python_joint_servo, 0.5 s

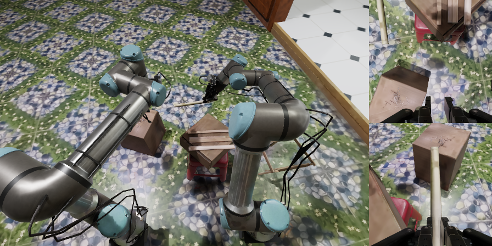R joints 84 -62 85 -104 -59 75, 652 -104 418, -7 53 -85, 99 12 -1, 16. L joints 61 -94 95 -92 -90 -119, 473 200 581, 0 0 -100, -100 -1 0, 24. Camera -127 20 1312, 57 0 -82, -3 -100 -2
right.servo_j([1.467, -1.077, 1.476, -1.823, -1.030, 1.305])
right.gripper.move(0.016)
left.servo_j([1.062, -1.635, 1.665, -1.605, -1.572, -2.079])
left.gripper.move(0.024)

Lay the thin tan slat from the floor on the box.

right.servo_j([1.273, -1.405, 1.941, -1.910, -1.041, 1.206])
right.gripper.move(0.000)
